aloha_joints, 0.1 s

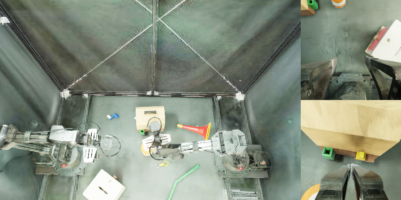R joints 1 21 7 -45 62 100, 125 -9 107, 63 14 -77, 24 -97 1, 0. L joints 0 -40 37 0 76 0, 1 257 229, -1 -27 -96, -100 1 1, 51. Camera -229 12 1245, 45 0 -89, 2 -100 1
[-0.008, -0.701, 0.650, -0.005, 1.323, -0.007, 1.00, 0.015, 0.366, 0.127, -0.791, 1.077, 1.747, 0.00]

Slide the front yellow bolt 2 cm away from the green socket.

[-0.008, -0.699, 0.637, -0.005, 1.328, -0.009, 1.00, 0.022, 0.463, -0.008, -0.801, 1.232, 1.877, 0.00]
